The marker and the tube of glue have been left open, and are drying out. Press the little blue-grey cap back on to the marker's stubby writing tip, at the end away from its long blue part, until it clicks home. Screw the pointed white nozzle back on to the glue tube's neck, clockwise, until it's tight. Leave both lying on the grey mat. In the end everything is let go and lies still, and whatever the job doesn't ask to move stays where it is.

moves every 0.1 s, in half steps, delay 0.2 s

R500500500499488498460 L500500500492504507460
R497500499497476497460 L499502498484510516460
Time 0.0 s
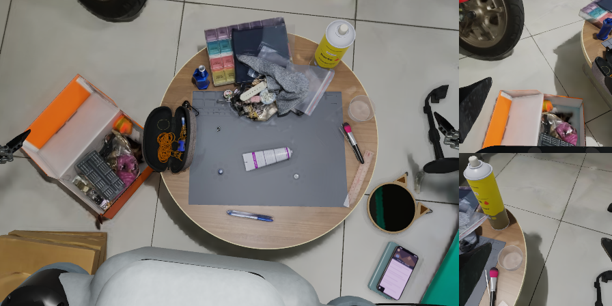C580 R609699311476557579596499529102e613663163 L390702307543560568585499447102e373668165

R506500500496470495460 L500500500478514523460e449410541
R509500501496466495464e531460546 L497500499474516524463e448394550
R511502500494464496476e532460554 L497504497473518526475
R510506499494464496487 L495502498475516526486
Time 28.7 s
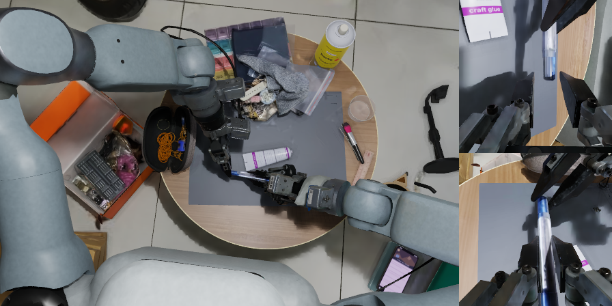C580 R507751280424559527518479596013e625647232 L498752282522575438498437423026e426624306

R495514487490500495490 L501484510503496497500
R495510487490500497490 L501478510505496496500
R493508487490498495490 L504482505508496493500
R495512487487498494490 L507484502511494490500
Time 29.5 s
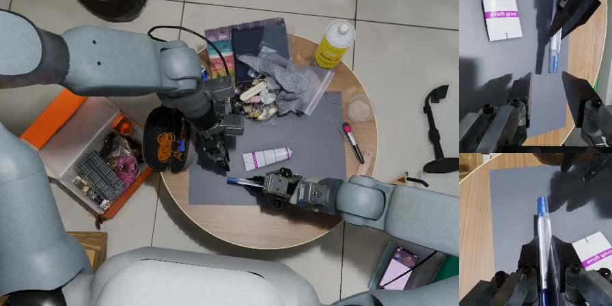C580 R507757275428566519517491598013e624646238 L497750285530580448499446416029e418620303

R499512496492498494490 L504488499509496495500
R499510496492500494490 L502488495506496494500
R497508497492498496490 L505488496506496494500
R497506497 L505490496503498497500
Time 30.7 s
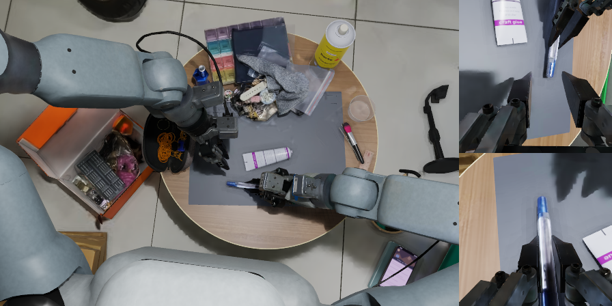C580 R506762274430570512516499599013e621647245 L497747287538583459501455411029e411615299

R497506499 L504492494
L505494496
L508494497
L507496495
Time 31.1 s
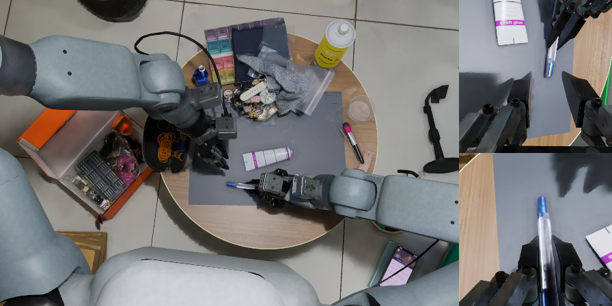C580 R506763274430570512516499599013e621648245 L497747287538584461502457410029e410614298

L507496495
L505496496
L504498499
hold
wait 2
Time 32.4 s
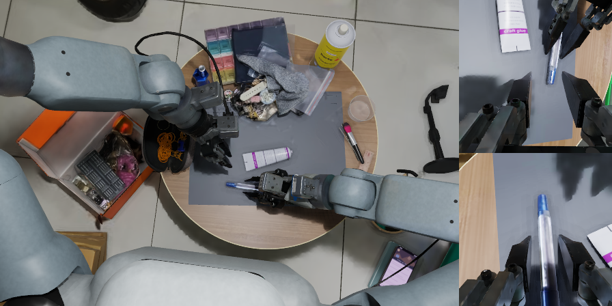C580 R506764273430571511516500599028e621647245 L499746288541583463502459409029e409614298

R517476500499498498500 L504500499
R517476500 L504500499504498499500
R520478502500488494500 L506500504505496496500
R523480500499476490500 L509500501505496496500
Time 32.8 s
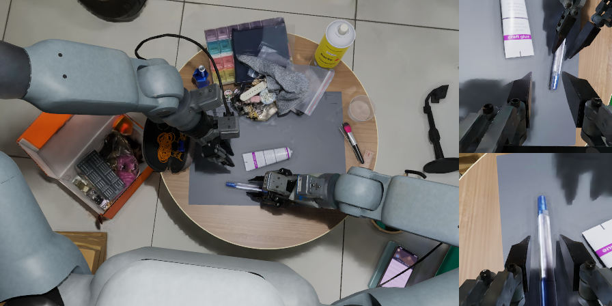C580 R509760273430571510515500599029e622645242 L501746289544584467503461408029e407614298

R518484509502480493500 L505500502505496496500
R519490512503478490500 L508500499505498496500
R518490504502468487500 L509502501507496495500
R520488510503464484500 L511504500507496495500
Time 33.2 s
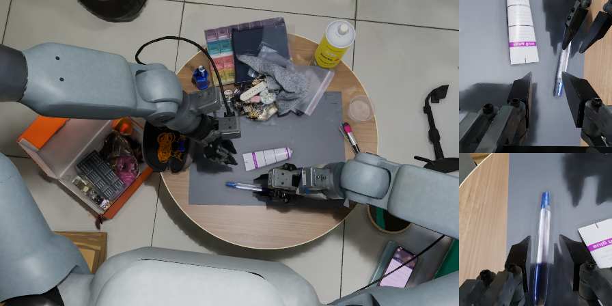C580 R512757273433574500501500600029e622640242 L502746290547584471505465406029e406615297

R521488512504464486500 L512504498506496494500
R523490511505464485500 L513504502506494494505
R523492511505464485500 L513504500507494495505
R520492510506464487500 L515504499507496495505
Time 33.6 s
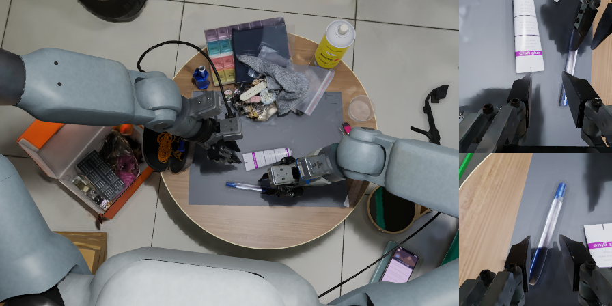C580 R517755272443580485475500597029e617634250 L505747291551583477507470405030e405616298

R521492512508464487500 L516504498507496495500
R520492510508464487500 L515504499509496495500
R520492510509462488500 L514504497508496493500
R520494510509464488500 L514506497506496494505
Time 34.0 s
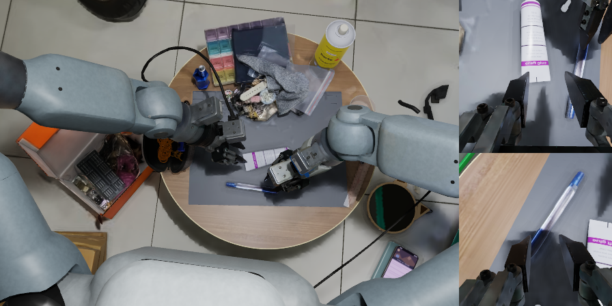C580 R521754273456586475451500587029e610628259 L508747292555582484509475404034e404618298

R520496510509464488500 L515508499507496495505
R520496508511464490500 L516506498509498495505
R520496510511464490500 L516506497509498495500
R518494504512464492500 L516508497507496495500
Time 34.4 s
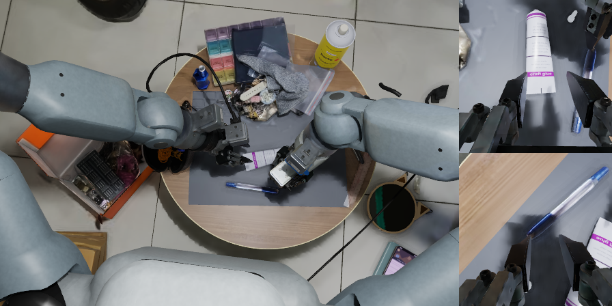C580 R526753275471591471429500571029e604623265 L511748293559581491512481403039e404620299

R518496504512464492500 L516508497507496495500
R518498502511464494500 L516508497507498495505
R518498504513462493500 L516508497507498495505
R517498505513464493500 L516508498509496495505
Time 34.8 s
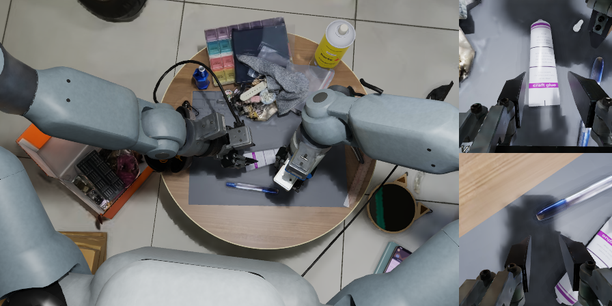C580 R530753276484595473413500550029e599619268 L515750294562579498514486402041e406623301

R515498501513464495500 L516508497509496495500
R516500503514464497500 L514508493507498495500
R515502501512464498500 L515508495507498495500
R508500497506480498500 L509506497
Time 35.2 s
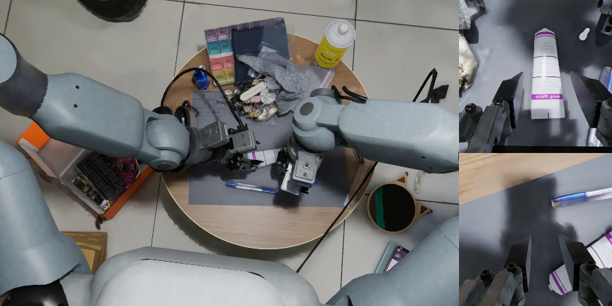C580 R534753278494598480403500524029e596616269 L518751295564576505516492402046e408627303

R506500498506480500500 L509506495505500496500
R510502503510474499500 L511504500507498495500
R508502497508480499500 L507508495
R505500496506484500500 L507506495504500499500
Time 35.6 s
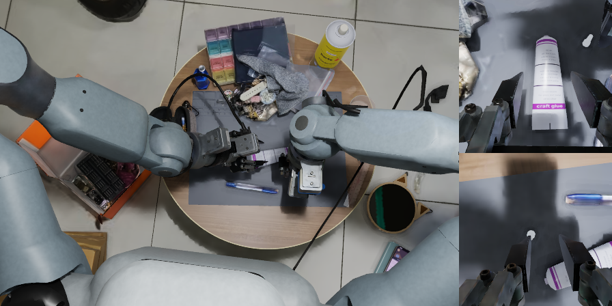C580 R537754279499599486400500505029e595615269 L520752295567574509518496402046e409630304

R504500499504484501500 L508506499
R504500499504486501500 L508506499504498499500
R504502501504488501500e512506492 L507506502
R504502499504488501500e512506492 L508506499503500497500
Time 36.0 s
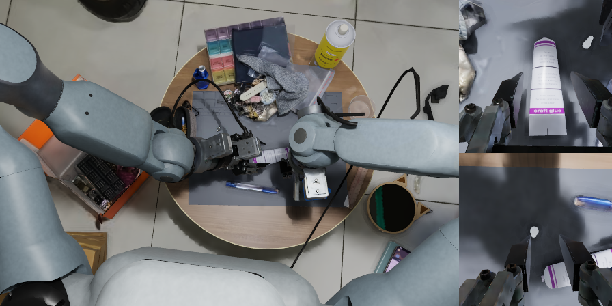C580 R538754279501600491400500492029e596614268 L522753295567573511518498402046e411632305

R501502497503492501500 L507504502
R503502497503492501500 L503506503
R506504500503490501500 L504508505
R506504498503490501500 L506508504
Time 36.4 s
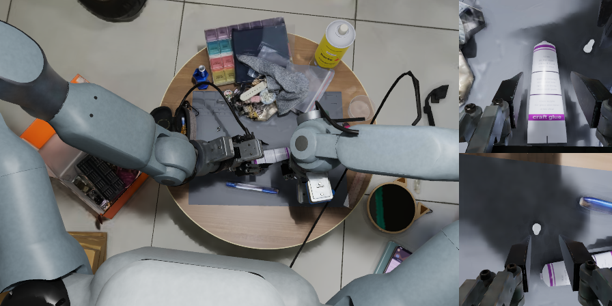C580 R539754280501600494401500485029e597615267 L524754294568572513519499402046e412635306

R504504501503490501500 L508508504
R506504498503490501500 L508508504
R506504500505490502500 L506508504
R506504498503492501500 L506506504
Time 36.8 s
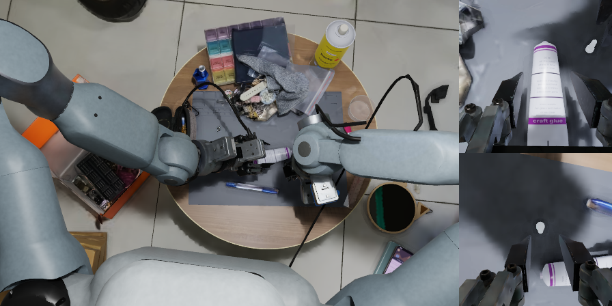C580 R540755280501600497403500477029e598615266 L525755295568572513518500402046e414636306

R502502495 L503504503
hold
hold
hold
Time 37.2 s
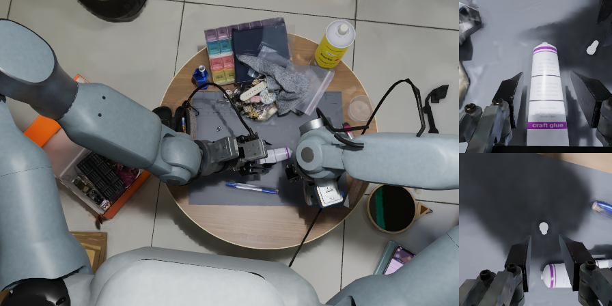C580 R541756280500600498404500472029e600616265 L526756295568572513519500402046e415637307

R500502500 L501502504501500502505
R500506500 L505506502501500502505
R500508500 L507506502
R500508500 L504508501
R500508500 L505508502
R500508500 L505508502
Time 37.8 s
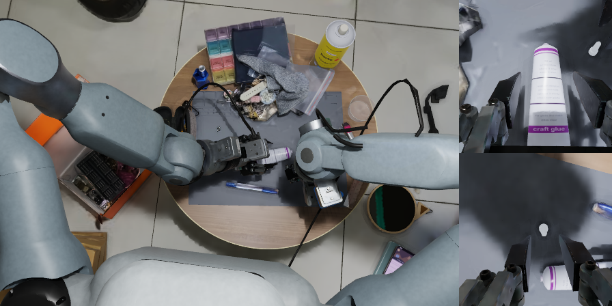C580 R541757280500600498404500472029e599616266 L527757295568572513519500402050e416637307

R500508500503500501500 L507506502
R501508502 L505506502
R501508496 L505506502
R499508498 L507508502
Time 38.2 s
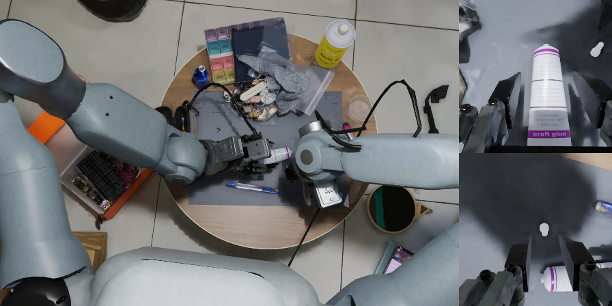C580 R541758280500600499404500472029e599617266 L528758295568572513519500402050e417639308

R500508500 L509508501
R500506500 L507506502e496516501
R500508500 L505506502e494516500
R500508500 L505506502
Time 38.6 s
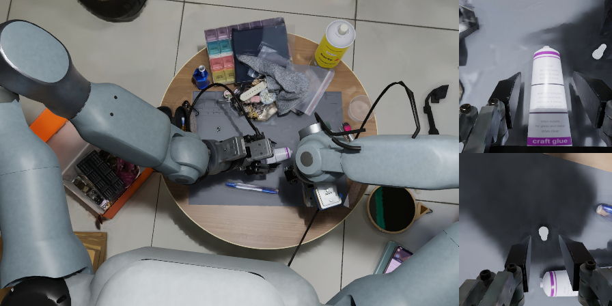C580 R541759280500600499404499472029e600618267 L529760296568572513518500402050e419640308

R500508500 L506506504
R501508502 L505506502
R501508502 L505506502
R503508501 L506508500
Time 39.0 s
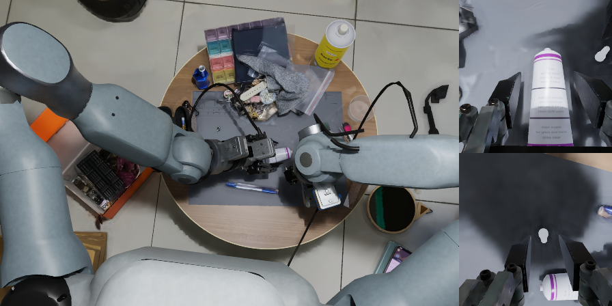C580 R541761280500600499404499472029e599619268 L530761296568572513519500402050e419642308

R500508500 L506508500
R500508500 L504506501e494518500
R500506500 L505506502e492520501
R501506502 L505508502
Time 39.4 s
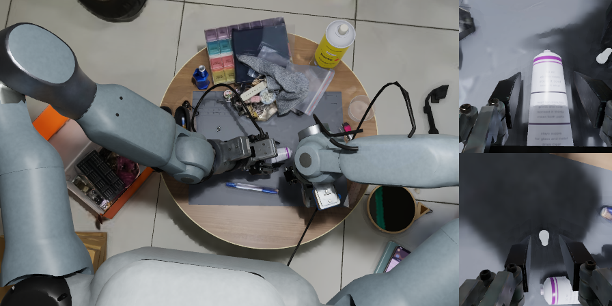C580 R541762280500600499404499472029e599620268 L532762296568572513518500402050e420644309

R501504502 L505508502
R501504502 L505508502
R500504500 L505508502
R500506500 L503508501
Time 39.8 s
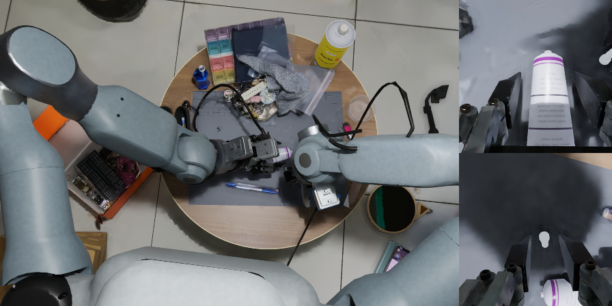C580 R541763280500600499404499472029e599621269 L533763297568572513519500402050e419646309

R500506500 L500506500
R501506502
R501506502
R501506502
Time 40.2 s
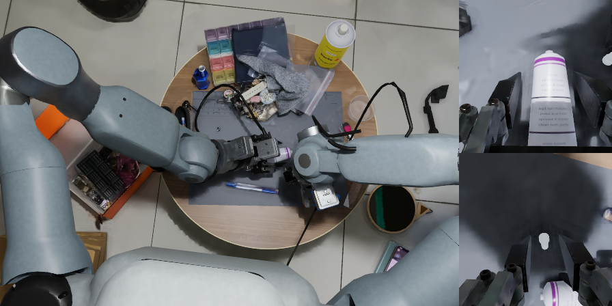C580 R541764280500600499404499472029e599622269 L533764297568572513519500402050e420647309

R500506500
R500506500
R500500500
hold
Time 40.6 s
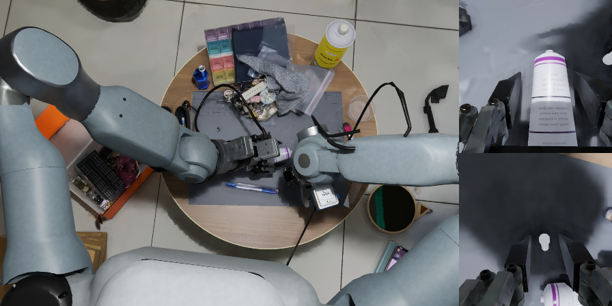C580 R541765280500600499404499472029e599622270 L533764297568572513519500402050e420647309

R500498500
R500496500
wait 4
R503500501500500500495 L499500498500500500495
R503502503500500500495 L501498497500500500495
R503502503500500500472 L501498497500500500460
R501502504500500500475 L501498497500500500460
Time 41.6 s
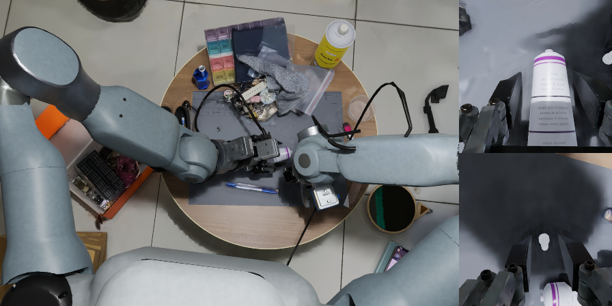C580 R541764280500600499404499472027e599622270 L533765297568572513519500402048e420647309

R501502502500500500485 L501498497500500500464
R500502500500500500491 L501498497500500500469
R500502500500500500491 L499498498500500500469
R500502500500500500491 L500500500500500500469
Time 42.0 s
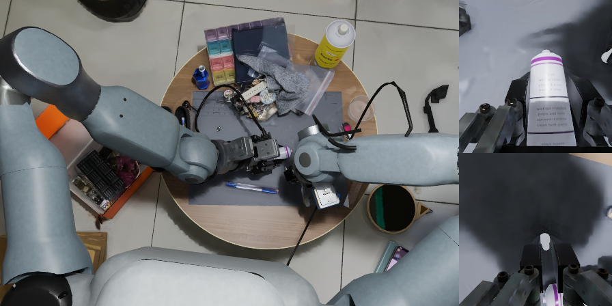C580 R541764280500600499404500472010e599622269 L533764297568572513519500402032e420647309

R498486501501500508491 L500482500499502498490
R497470499503500514491 L498466501501502496490
R501462502506502523491 L499458503502508487490
R496462501506502530491 L497462499500514481490
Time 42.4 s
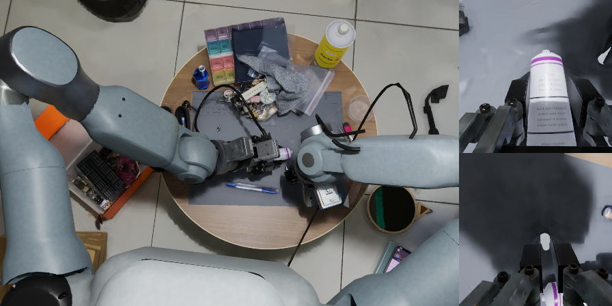C580 R541763280496600500404496472010e602622266 L533763296568572512518500402032e419646309

R499462503506504534491 L489472506499514479490
R496458506506504536491 L491472510500514477490e450510486
R495458510507506538491 L489476510500514477490
R495458515507504538491 L488478508500514477490
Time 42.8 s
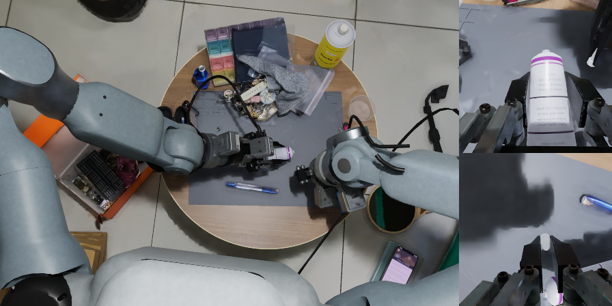C580 R540755280474597504407476472010e615622246 L533754295579561504507498400032e411644307

R496460518506504536491e528522412 L486480509500514477490
R495460521508506535491e517516428 L484482508501514478490
R495460523508506535491 L484484508501514478490
R495462523507504538491 L484482508500514477490
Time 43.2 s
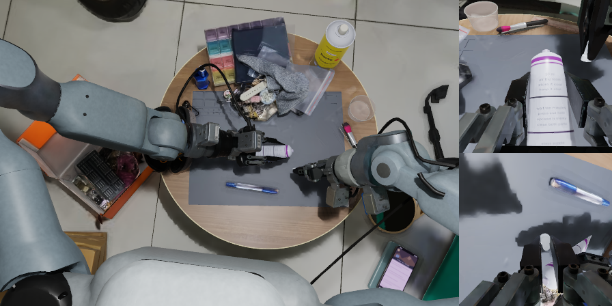C580 R537747282449586508417453471010e624628225 L532748295588546494495497400032e403647304

R497472522506504528491e503508480 L484490510500510483490
R500482519504504518491e497488503 L489496510502506489490
R498486511503502514491 L494494506500506489490e476530487
R498488511503502514491 L493494505499506492490e474532486
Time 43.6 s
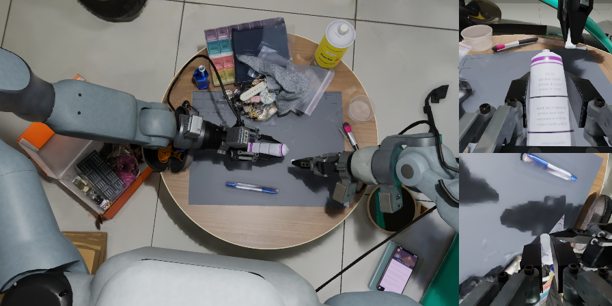C580 R535740286431571513429436471010e626633216 L529744295593533486485499401032e399651302

R498488511502502512491 L493496509501504491490
R501494508503500508491e496488514 L496496506502502493490
R499494509e494480519 L495500504
R498496505 L494498502499502498490
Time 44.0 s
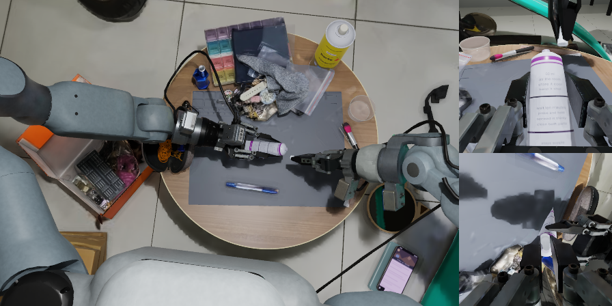C580 R534738288425564515435430470010e626632216 L528743295594527482481500402032e396656301

R496492508 L494496502e486512490
R497492510501500502491 L496498508501500497490e483514489
R494494508 L498498505
R496494508 L496498501501502497490
